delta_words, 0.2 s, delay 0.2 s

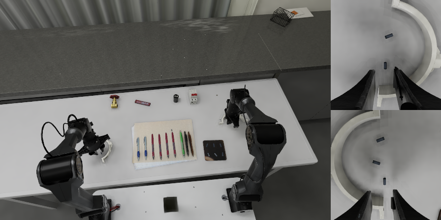R 296 899 484, -1 100 2, 8 2 -100, 19. L -331 902 332, 0 100 0, 82 0 57, 21. Camera 942, -2 85 52, 100 2 0

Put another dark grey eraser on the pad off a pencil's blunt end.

R right 3 down 5 near 2 tipnear 1 tipright 1 close 1 L open 1
